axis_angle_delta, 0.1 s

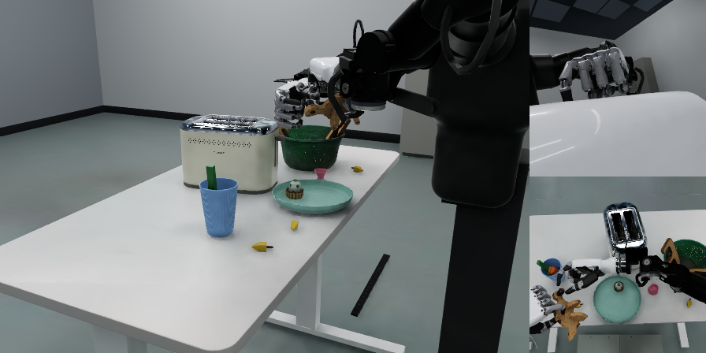R 312 163 237, -65 67 35, 64 74 -23, 32, tips -45 121 184, -47 174 203, -49 123 148, -68 130 137, -88 137 128. L 237 152 241, 0 -73 -68, 54 -58 62, 10, tips 37 118 189, 39 166 199, 43 125 148, 65 130 141, 85 134 133. Camera -102 1095 403, 46 -83 -31, -88 -48 0

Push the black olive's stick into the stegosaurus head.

right position: 1.7 -1.4 2.4; rotation: -0.52 -0.75 -0.40 2.8; gripper: 3.9; thumb: 0.0 0.0 0.0
left position: 0.0 0.0 0.0; gripper: 0.0; thumb: 0.0 0.0 0.0; index: 0.0 0.0 0.0
